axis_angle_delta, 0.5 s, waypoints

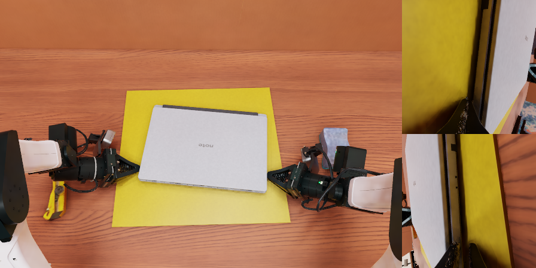R 320 -173 15, 38 77 -50, -13 -49 -86, 6. L 341 180 13, 21 -83 -51, 8 -50 86, 0. Camera 52 1 753, 47 1 -88, 1 -100 -1

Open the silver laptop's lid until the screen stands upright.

right position: -1.1 0.2 -0.9; rotation: -0.50 0.86 0.12 2.9; gripper: 0.0
left position: 0.2 0.2 -0.6; rotation: 0.95 -0.21 -0.23 2.2
